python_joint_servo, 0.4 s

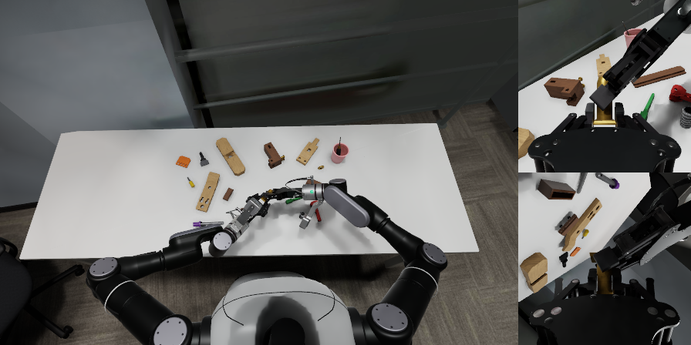R joints 49 44 -64 -88 -86 -36 -24, 446 1 157, 13 93 -33, -57 35 74, 16. L joints -64 54 102 -121 -59 5 32, 434 13 147, 72 -60 -33, -68 -71 -18, 21. Camera 59 29 1159, 43 0 -90, -5 -100 -2
right.servo_j([0.856, 0.773, -1.123, -1.537, -1.499, -0.636, -0.427])
right.gripper.move(0.016)
left.servo_j([-1.108, 0.936, 1.775, -2.111, -1.023, 0.091, 0.564])
left.gripper.move(0.021)

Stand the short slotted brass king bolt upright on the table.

right.servo_j([0.852, 0.776, -1.122, -1.541, -1.496, -0.633, -0.424])
right.gripper.move(0.000)
left.servo_j([-1.108, 0.936, 1.775, -2.111, -1.023, 0.091, 0.563])
left.gripper.move(0.034)
